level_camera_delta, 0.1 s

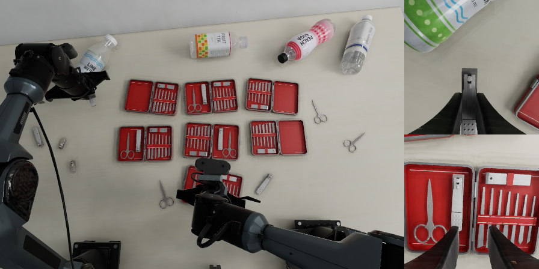R 19 640 -5, 5 99 16, 99 -2 -15, 28. L -335 617 276, -7 99 11, 92 2 39, 12. Camera 702, -1 97 24, 100 1 0

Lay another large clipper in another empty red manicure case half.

R536498502500516501501 L547489512503519499488
